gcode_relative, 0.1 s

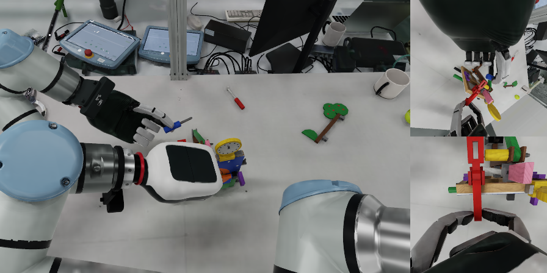R 437 -16 217, 9 0 -100, 15 -99 2, 12, tips 23 113 200, 29 138 202, 11 102 144, -14 105 142, -31 108 141. L 566 24 241, -37 -93 1, 16 -7 -98, 14, tips -28 104 208, -30 133 209, -15 98 148, 10 103 143, 26 109 141. Camera 189 -13 804, 52 -6 -85, -5 -100 4

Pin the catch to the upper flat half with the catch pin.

T1 G91 G1 X0.0 Y0.0 Z0.0 A0.0 B0.0 C0.0 S0.0
T2 G91 G1 X-16.5 Y11.2 Z-2.7 A1.0 B1.3 C-3.1 S0.0
